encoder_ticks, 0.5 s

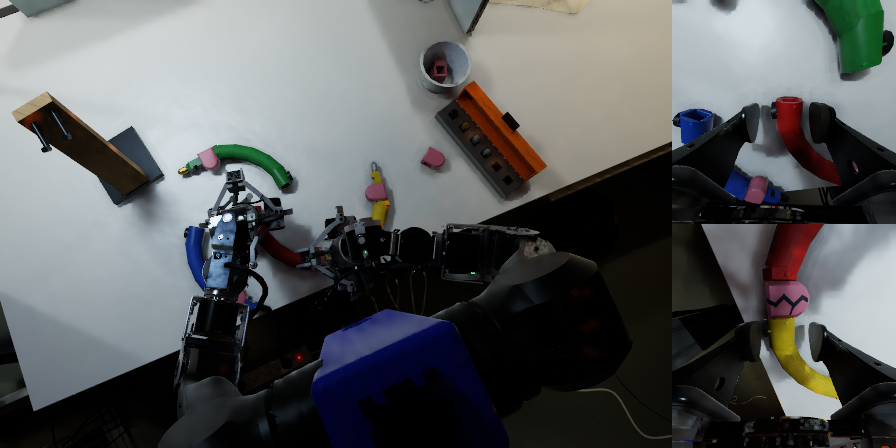R joints 12 20 -60 90 13 18 -60, 169 -20 23, 9 25 -97, 97 -25 2, 58. L joints -19 -12 38 71 -24 15 61, 308 98 23, 27 -6 -96, -25 -97 -1, 61. Camera 93 12 919, 14 -6 -99, -41 -91 0
2188,2278,1365,3068,2196,2255,1367,58,1834,1907,2481,2858,1773,2223,2743,61

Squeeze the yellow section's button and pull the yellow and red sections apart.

2186,2277,1364,3057,2197,2258,1380,57,1833,1913,2479,2844,1770,2219,2738,62
